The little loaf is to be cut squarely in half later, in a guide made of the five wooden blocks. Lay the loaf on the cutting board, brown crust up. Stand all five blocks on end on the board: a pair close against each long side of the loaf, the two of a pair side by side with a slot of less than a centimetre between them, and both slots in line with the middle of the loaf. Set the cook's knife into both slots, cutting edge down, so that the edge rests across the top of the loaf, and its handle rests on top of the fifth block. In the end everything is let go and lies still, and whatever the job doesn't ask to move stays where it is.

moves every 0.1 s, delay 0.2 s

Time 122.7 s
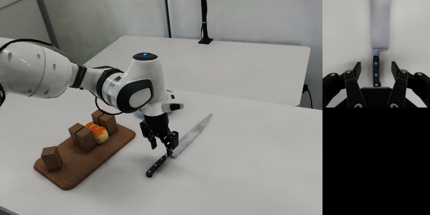C535 R472680438501600500578500437065e390568364

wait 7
R500503499
R499507499
R499513499
R499519499
R500523500
R501526501
R502524503
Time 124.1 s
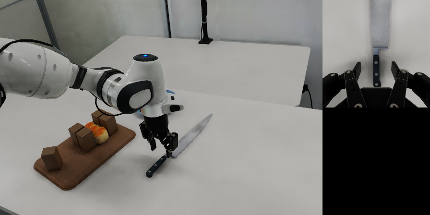C535 R472682437500600499578500437065e390568365

R502522504
R501518504
R501514504
R500511504
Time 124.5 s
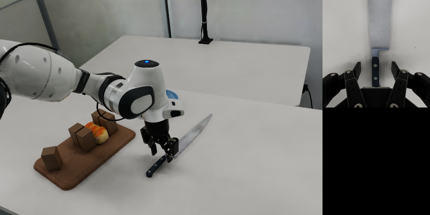C535 R472687437500600498578499437065e391570366

R500509504
R500508504
R500508504
R500508504
R500508503
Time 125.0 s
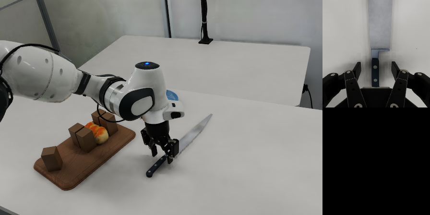C535 R472688437500600498578499437065e391570367

R500506502
R500503501
hold
hold
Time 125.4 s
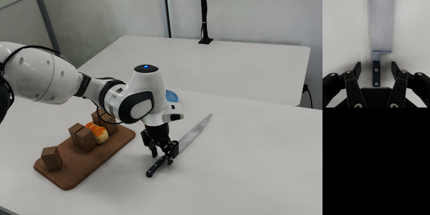C535 R472690438501600500578499437065e392570367

hold
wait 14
R500499500500500501460
R500499500500500501460
R500499500500500501460
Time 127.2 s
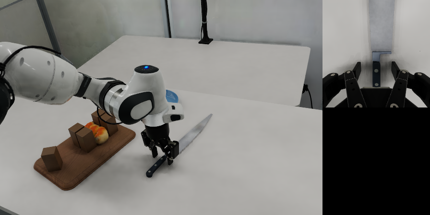C535 R472690438501600500578499437064e392570367

R500500500499500500460
R499500500499500500468
R499500500499500500475
R499500499499500500483
